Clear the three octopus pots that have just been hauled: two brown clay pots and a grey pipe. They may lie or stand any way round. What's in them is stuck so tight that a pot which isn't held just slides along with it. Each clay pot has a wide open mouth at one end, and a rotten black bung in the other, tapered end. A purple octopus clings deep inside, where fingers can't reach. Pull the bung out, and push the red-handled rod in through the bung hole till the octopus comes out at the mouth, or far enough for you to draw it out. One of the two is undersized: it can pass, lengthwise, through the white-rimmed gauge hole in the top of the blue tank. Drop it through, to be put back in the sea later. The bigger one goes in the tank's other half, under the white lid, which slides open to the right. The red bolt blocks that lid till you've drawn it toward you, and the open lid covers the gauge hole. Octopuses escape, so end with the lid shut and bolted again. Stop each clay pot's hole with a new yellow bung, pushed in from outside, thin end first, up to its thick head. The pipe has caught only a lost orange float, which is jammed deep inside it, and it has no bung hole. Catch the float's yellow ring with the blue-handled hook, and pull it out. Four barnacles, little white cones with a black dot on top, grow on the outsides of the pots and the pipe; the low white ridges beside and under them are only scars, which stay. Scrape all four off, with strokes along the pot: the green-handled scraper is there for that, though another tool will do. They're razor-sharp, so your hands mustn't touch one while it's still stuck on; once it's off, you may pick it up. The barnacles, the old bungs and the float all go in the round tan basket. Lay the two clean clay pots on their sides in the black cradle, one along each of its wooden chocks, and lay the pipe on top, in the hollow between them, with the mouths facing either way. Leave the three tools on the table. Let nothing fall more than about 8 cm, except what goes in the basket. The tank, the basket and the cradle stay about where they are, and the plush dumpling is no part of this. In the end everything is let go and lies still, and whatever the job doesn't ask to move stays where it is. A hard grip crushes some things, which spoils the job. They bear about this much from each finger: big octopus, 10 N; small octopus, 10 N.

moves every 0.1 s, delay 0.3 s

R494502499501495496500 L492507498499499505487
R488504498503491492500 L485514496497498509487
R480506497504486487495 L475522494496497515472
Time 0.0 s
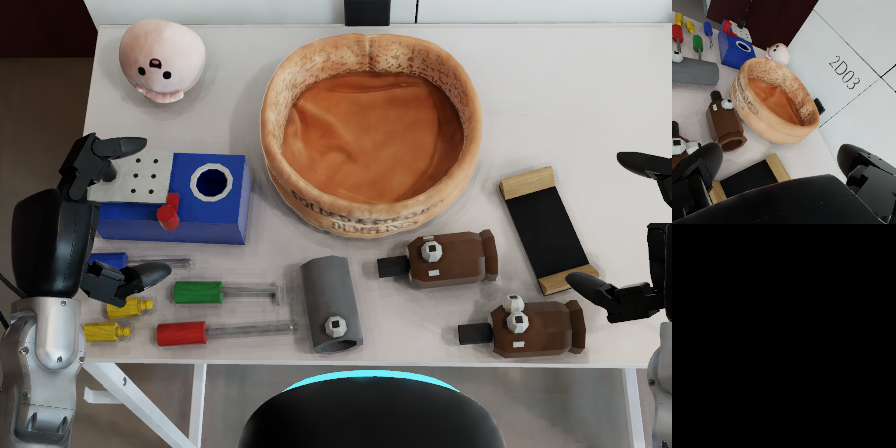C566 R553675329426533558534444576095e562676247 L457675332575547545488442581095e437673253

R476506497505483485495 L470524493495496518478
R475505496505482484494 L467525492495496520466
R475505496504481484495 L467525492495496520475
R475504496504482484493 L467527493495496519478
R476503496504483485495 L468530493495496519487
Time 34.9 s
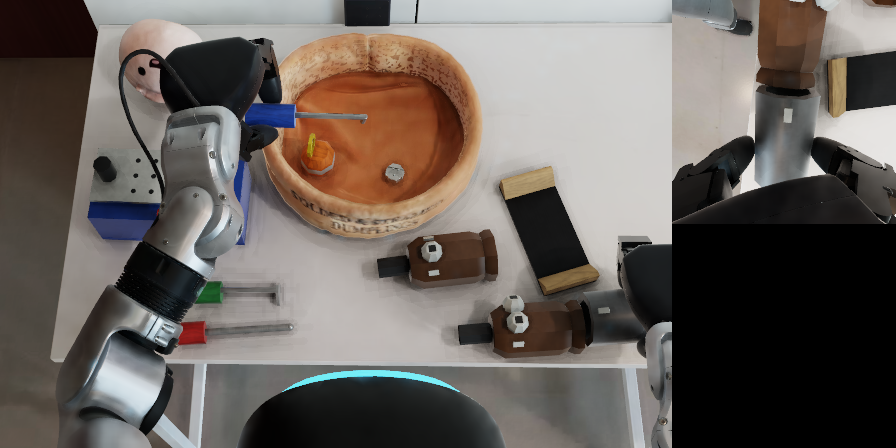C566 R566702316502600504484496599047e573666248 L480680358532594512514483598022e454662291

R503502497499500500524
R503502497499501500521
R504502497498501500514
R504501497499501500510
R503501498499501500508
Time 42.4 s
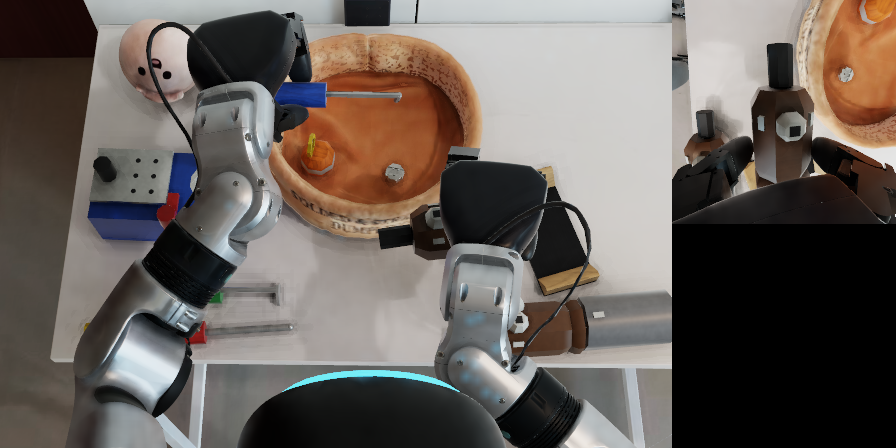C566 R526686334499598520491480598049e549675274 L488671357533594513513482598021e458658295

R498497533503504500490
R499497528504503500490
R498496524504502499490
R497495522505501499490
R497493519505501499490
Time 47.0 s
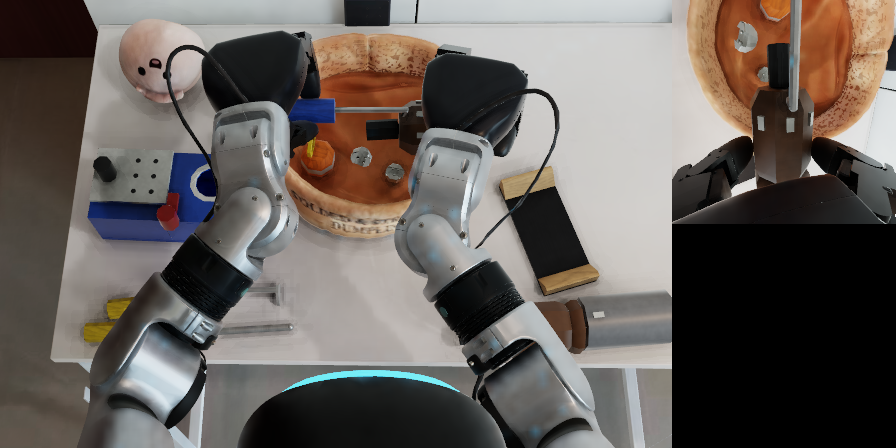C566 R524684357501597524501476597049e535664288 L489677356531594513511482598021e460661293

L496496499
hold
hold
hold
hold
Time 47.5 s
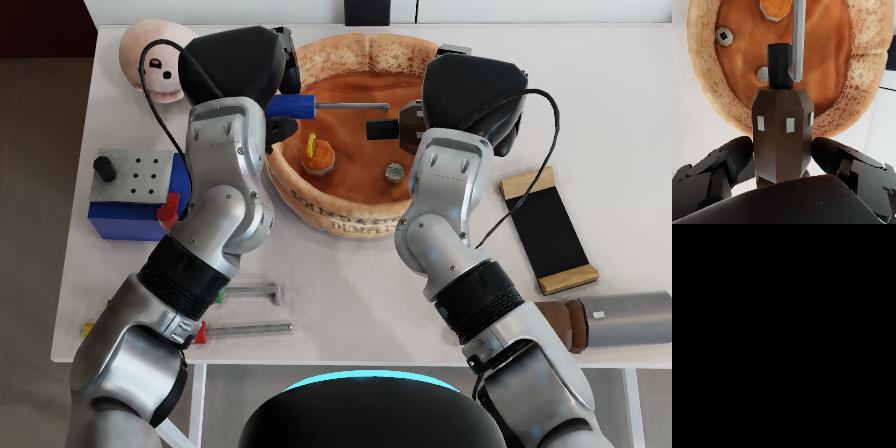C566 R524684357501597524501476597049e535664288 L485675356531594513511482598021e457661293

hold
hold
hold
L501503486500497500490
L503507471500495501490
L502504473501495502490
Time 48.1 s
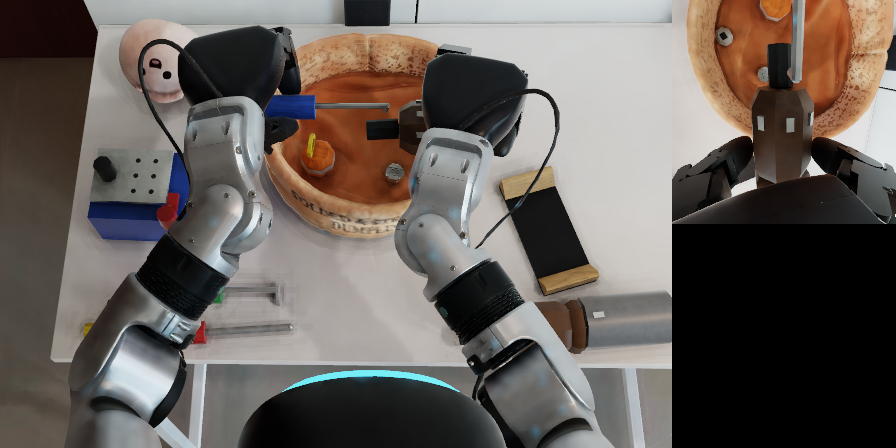C566 R524684357501597524501476597049e535664288 L485675356532594513511483598021e457661292

L502506473502495502490
L502512471502495501490
L502518465502495501490
L502509477502496501490
L503513480502497501490
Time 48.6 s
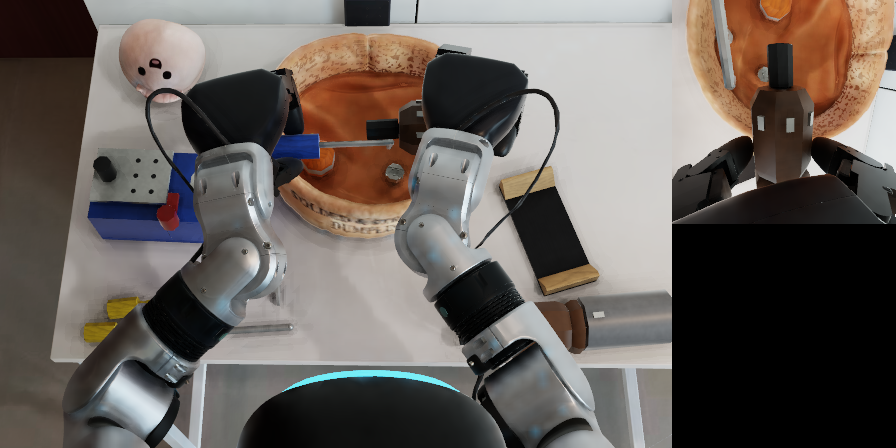C566 R524684357501597524501476597049e535664288 L486678346532594513506485599021e455666288

L502521479502496502490
L503529473502496501490
L503517483503497501490
L503520487503497501490
L503527489502497502490
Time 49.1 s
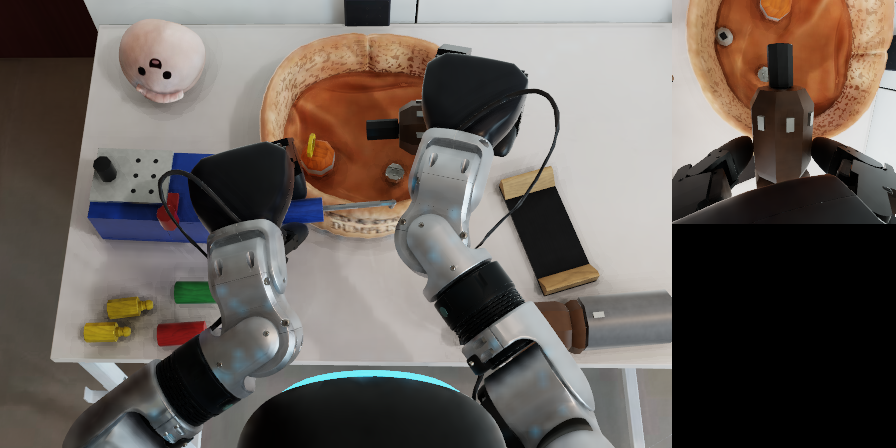C566 R524684357501597524501476597049e535664288 L487687334530594514500485599021e455673280

L504538486501496501490
L504537491501497501490
L504536495
L503530499
L505527500
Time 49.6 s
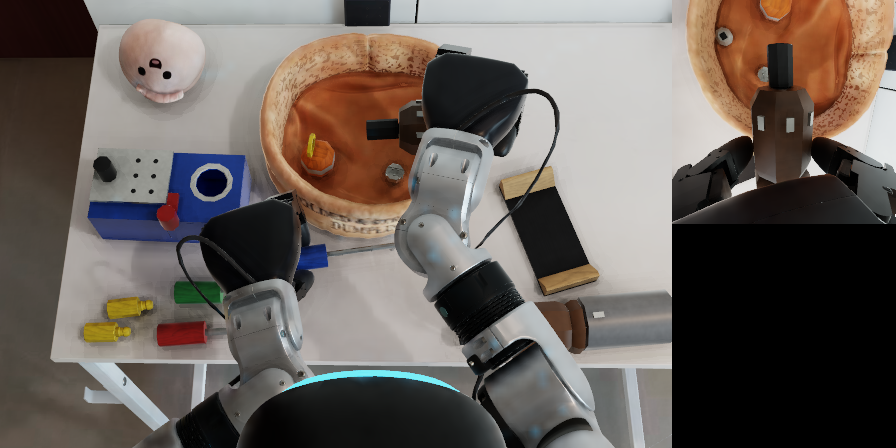C566 R524684357501597524501476597049e535664288 L487699328528594518495483598021e457679271

L504516499
L504509497
L504504496499501500520
L503503496499500500520
L504503496499500500515
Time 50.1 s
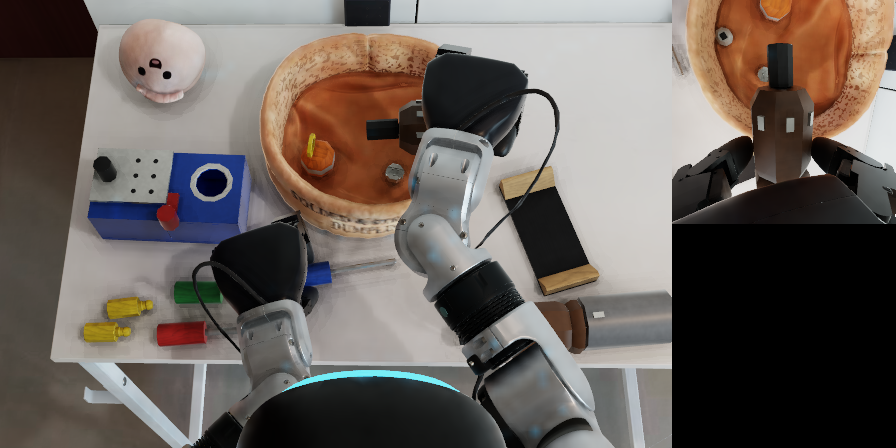C566 R524684357501597524501476597049e535664288 L488709328527594519493482598021e461681266

L503502497499501500511
L502502498500501500508
L501501499500501500506
L501501499499500500505
L501502498499500500505
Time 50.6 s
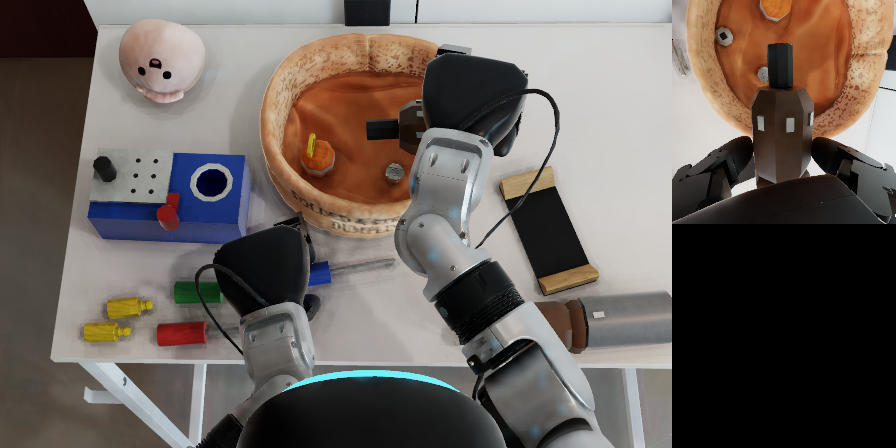C566 R524684357501597524501476597049e535664288 L488710328528594519493482598031e462681266

L501502498499500500505
L500501499499500500505
L500501499499500500505
L500501499499500500505
L499490499500500500505
L498479498500500500505
L498463500502501499505
L496451506504502498505
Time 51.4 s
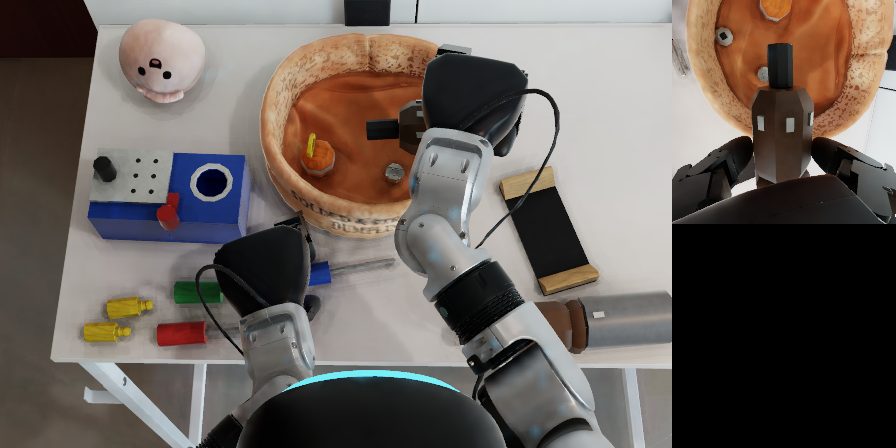C566 R524684357501597524501476597049e535664288 L488710327528594518493483598032e461681266

L499446513504504495506
L502444520504506493506
L505456530504507492507
L505469537503506492507
L505482536502505493506
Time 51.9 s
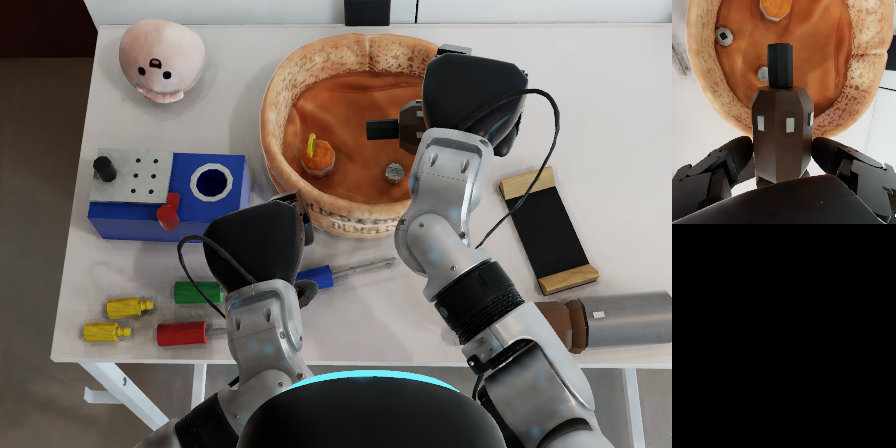C566 R524684357501597524501476597049e535664288 L489695328532593515498485599034e457678272

L505488538503505493506
L505492537503505494506
L504494535503504494506
L503493529503503495505
L503493524503503495505
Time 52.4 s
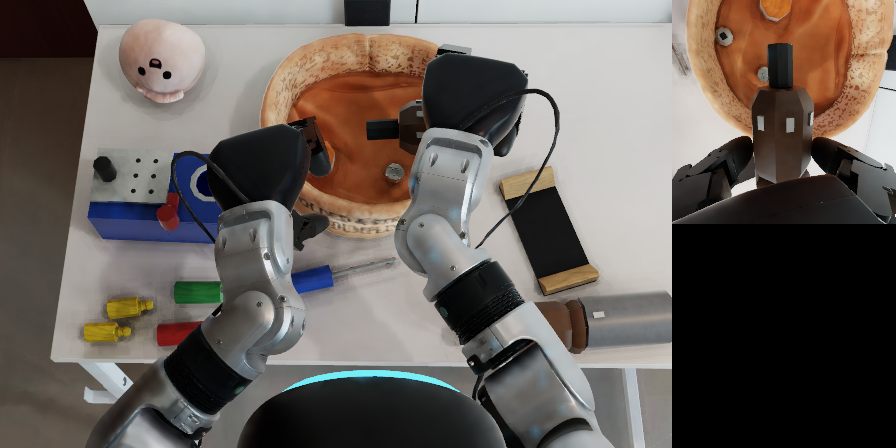C566 R524684357501597524501476597049e535664288 L493686341542590513507483598037e458673282

L502492521503503495500
L502491519503502496500
L502490516503501496500
L502490515504501496500
L501490514504501496500
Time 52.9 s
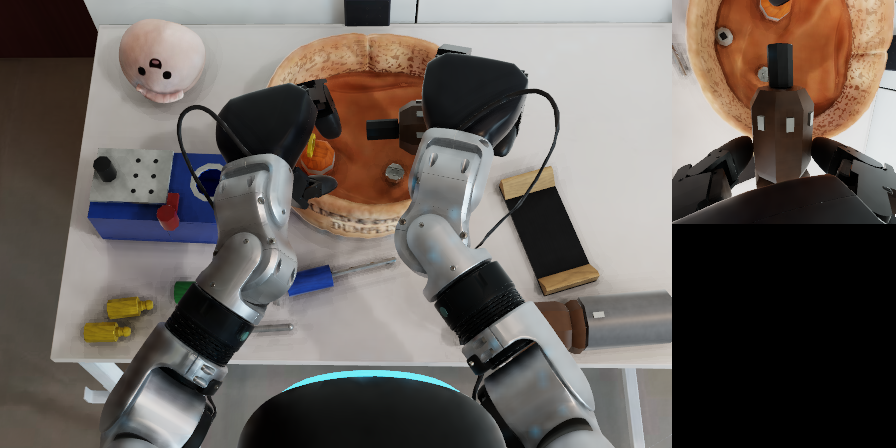C566 R524684357501597524501476597049e535664288 L494687350548587510511483598038e461669286

L502489514504501497500
L502488514504501497500
L502488511504501497500
L500488509504500497500
L501488507504499498500
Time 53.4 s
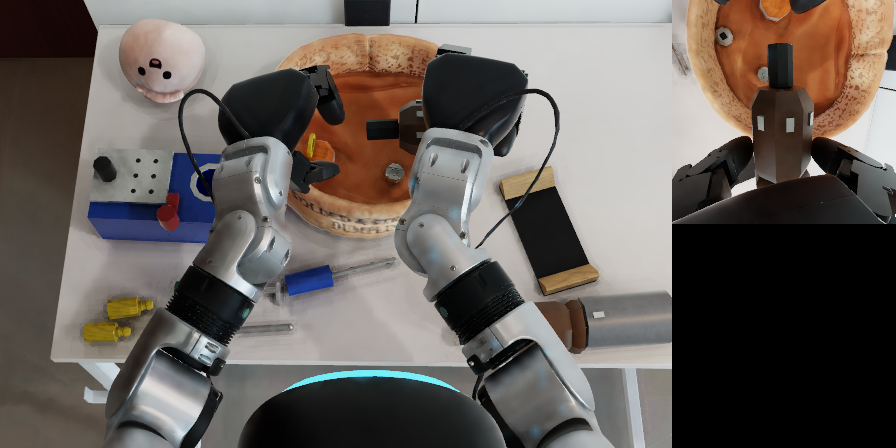C566 R524684357501597524501476597049e535664288 L495687354550586508513483598038e462667289

L501487507504499498500
L500487506504499498500
L500487506504499498500
L500490505503500499500
L499494504
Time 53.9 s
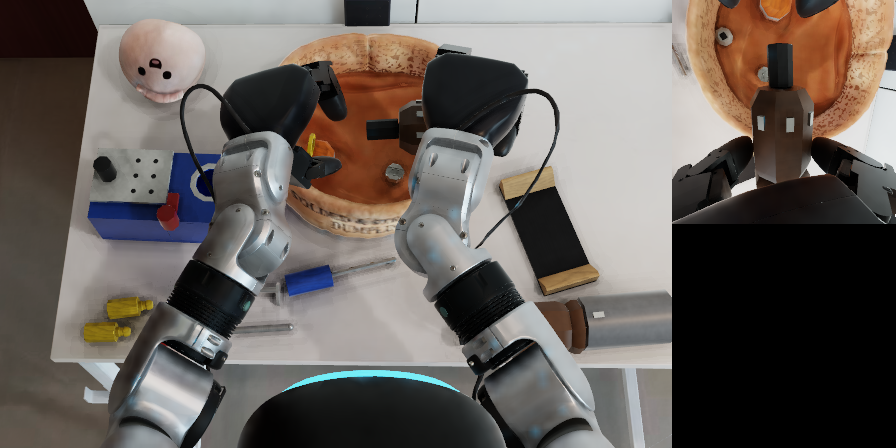C566 R524684357501597524501476597049e535664288 L495687355551586508514482597038e463667289

L499497502
hold
hold
hold
hold
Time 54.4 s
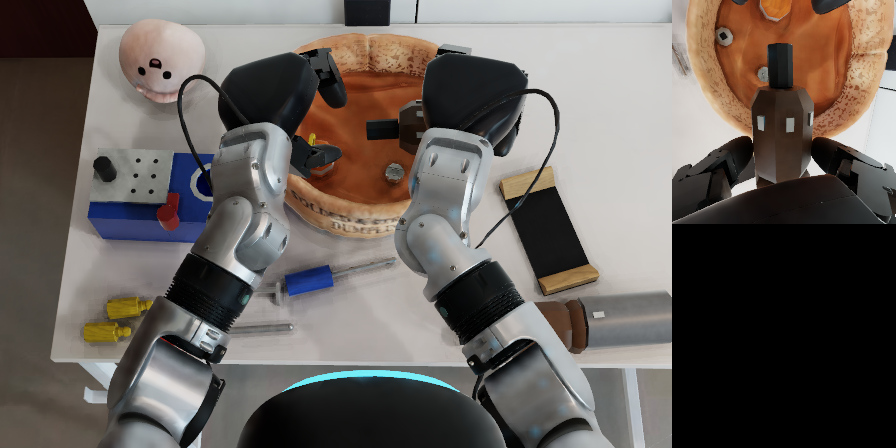C566 R524684357501597524501476597049e535664288 L496684357552585511513479597038e463666290

L512504500
L524509500
L528508500
L526506499
L514503500
L506503500
L500502500500500502467
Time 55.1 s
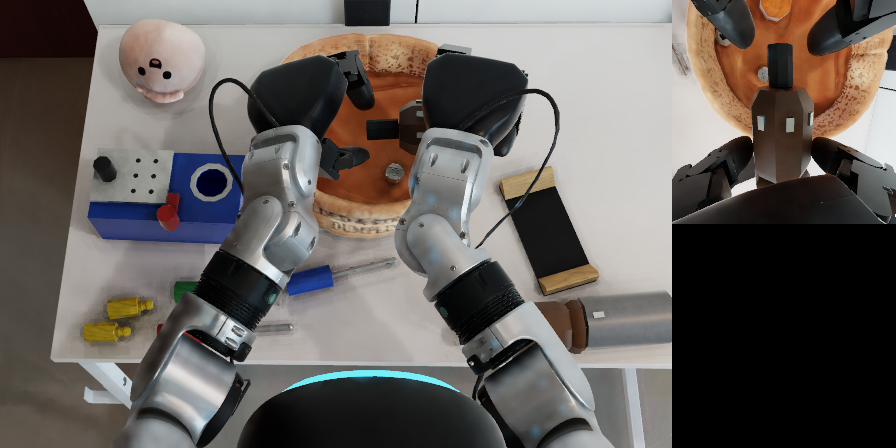C566 R524684357501597524501476597049e535664288 L503686357554584510513479597038e468665291

L501501499500500501467
L502500499500500501476
L502500499500500501492
L502500499500500501492
L502500499500501500492
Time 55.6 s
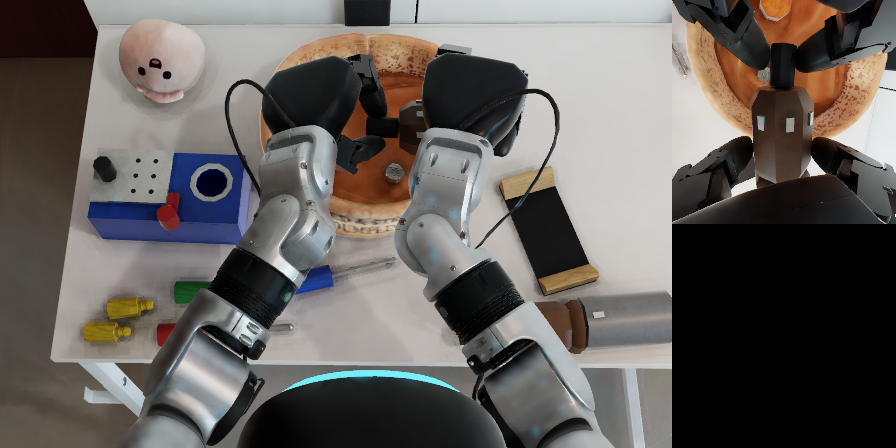C566 R524684357501597524501476597049e535664288 L505686357553584511513480597018e470664291

hold
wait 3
L494501499
L487501499
L481501499
R502500500 L477502500
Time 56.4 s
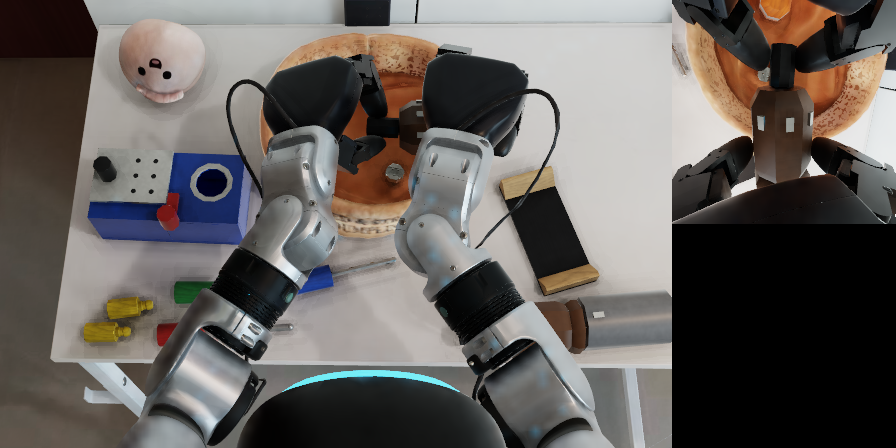C566 R524684357501597524501476597049e535664288 L505686357552585511513480597018e470665291

R503500501 L481502501499498500526
L491501501500498499527
L497500501500499499521
L496501501500498499514
L497501501500498499509
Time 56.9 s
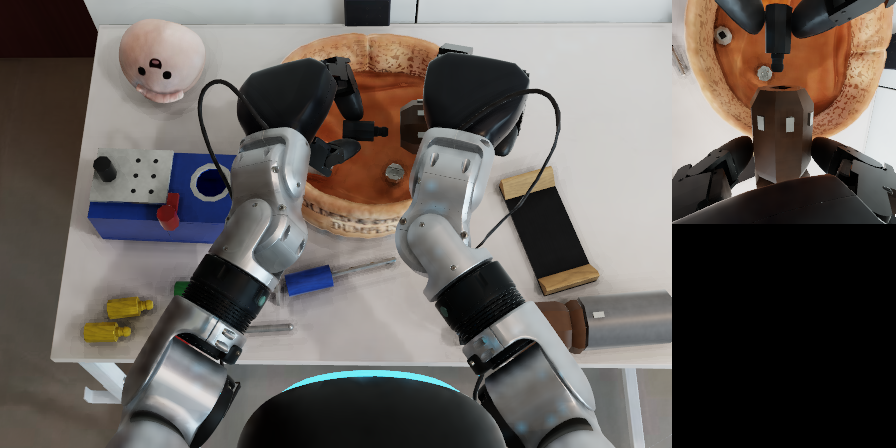C566 R524684357501597524501475597049e535664288 L499686357552585510515480597023e466666290

L497501501500498499507
L497500501500498500506
L498501500499499500505
L498501500500499500505
L499500500500500500505
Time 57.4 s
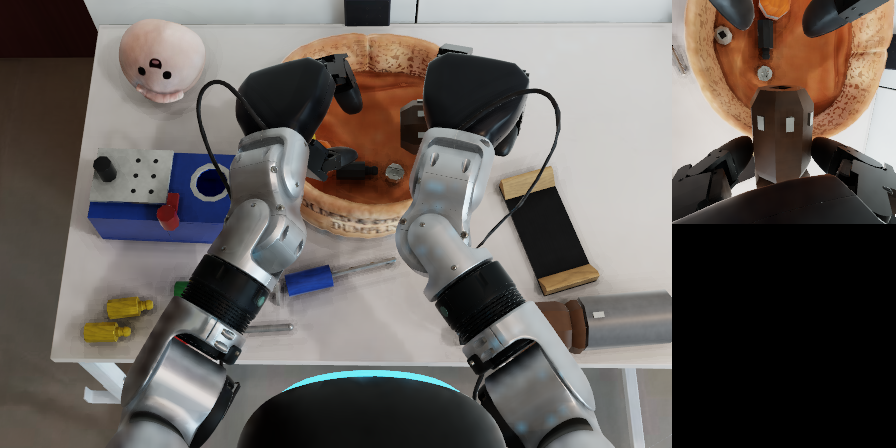C566 R524684357501597524501476597049e535664288 L499686357552585511514479597035e465666290

hold
L489493500
L479487500
L470488492500499502496
L469492483500497504500
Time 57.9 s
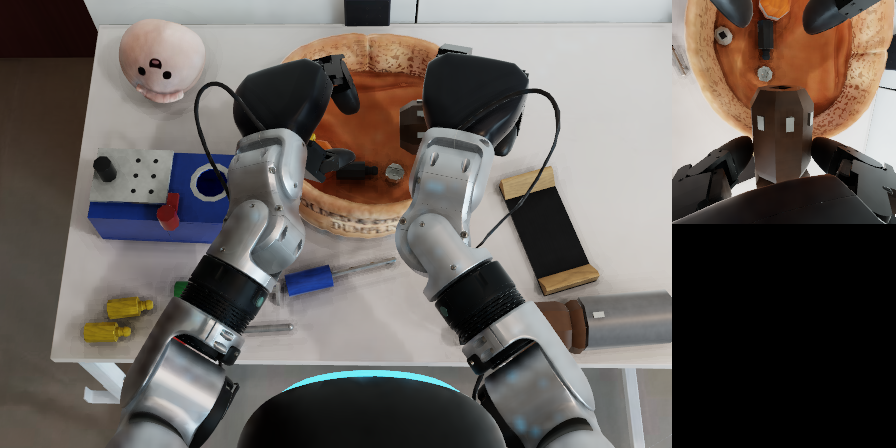C566 R524684357501597524501476597049e535664288 L498686357552585511513480597036e464666290

L473494481501497504500
L476496478503497505500
L477501474502498504500
L475505470502497505500
L476505469502497504500
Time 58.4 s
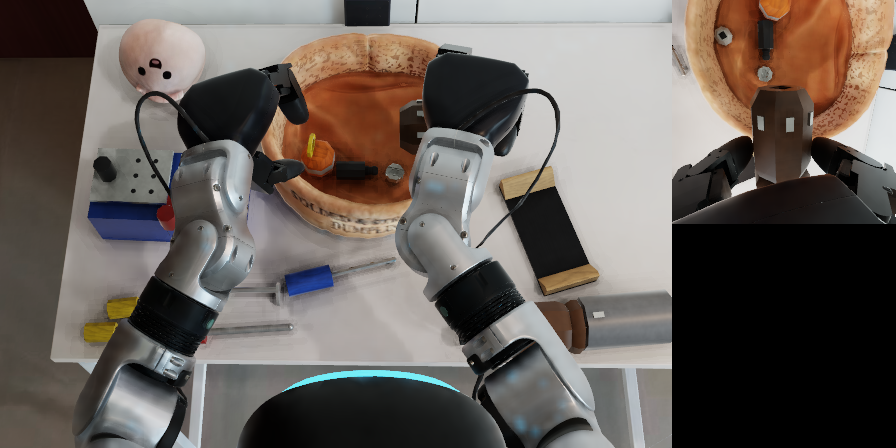C566 R524684357501597524501476597049e535664288 L486684352549586512511481598036e455669285

L476507469503497504500
L476507469503497504500
L476508471503497504500
L476508471503497504500
L476510470503497504500
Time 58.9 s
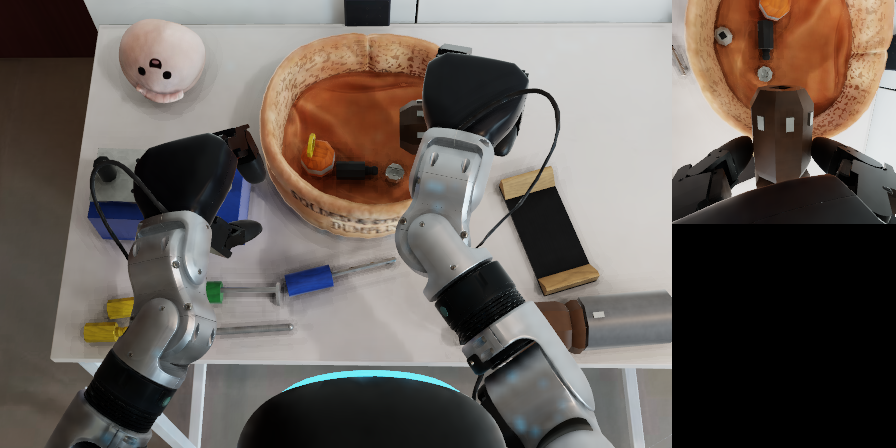C566 R524684357501597524501476597049e535664288 L476688337544589513509481598036e446673272

L476510470503497504500
L477510473503497504500
L480509477503498503500
L484508481502498503500
L486507484
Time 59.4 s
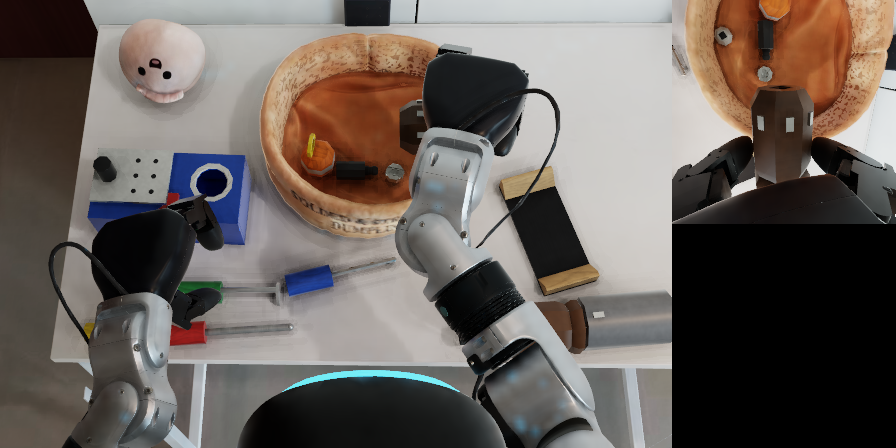C566 R524684357501597524501476597049e535664288 L466694323539591516506480598036e440675256

L488507487
L489507489501499502500
L490506491
L490506491
L491506491
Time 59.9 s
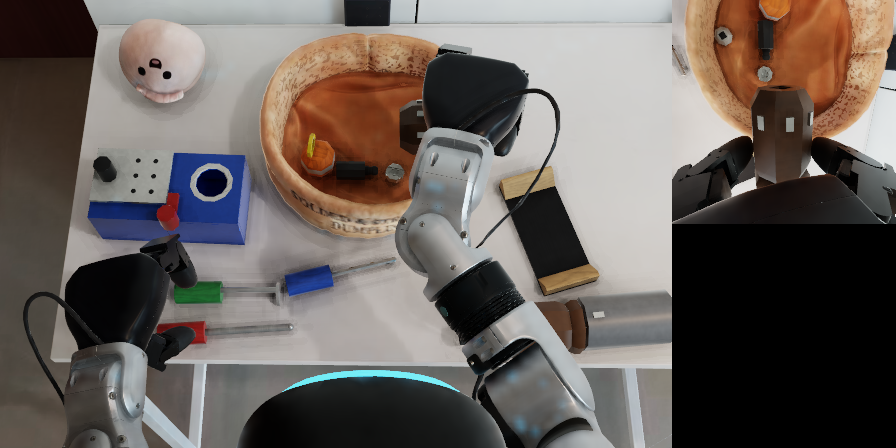C566 R524684357501597524501476597049e535664288 L460697316536591519505478597036e438673246

L491506491499498501500
L491507492
L492506492
L494505494
L495504496
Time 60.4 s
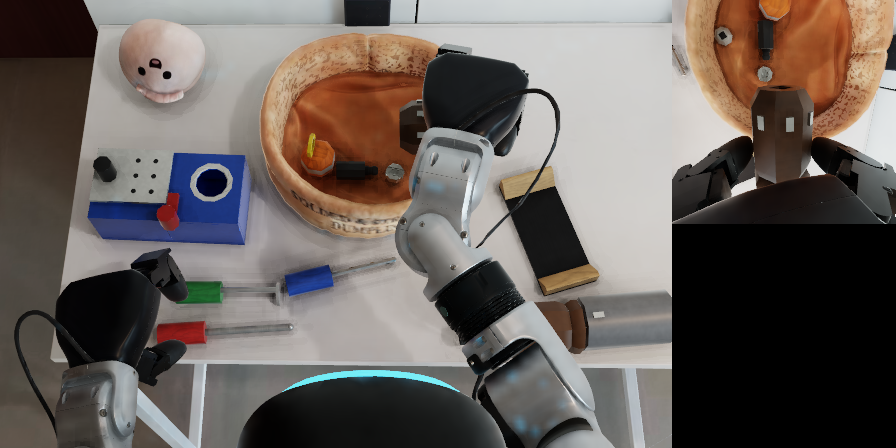C566 R524684357501597524501476597049e535664288 L458699314535591520505476597036e437672243

L495503497
L495503497
L496503497
L497502497
L498502498
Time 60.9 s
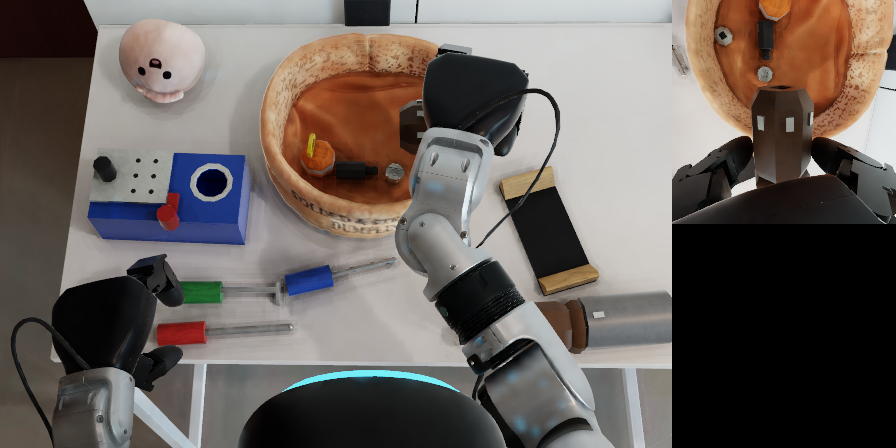C566 R524684357501597524501476597049e535664288 L457700313535591521504476597036e437671241

L499501499
hold
hold
L501511501500500498500
L502522502501501495500
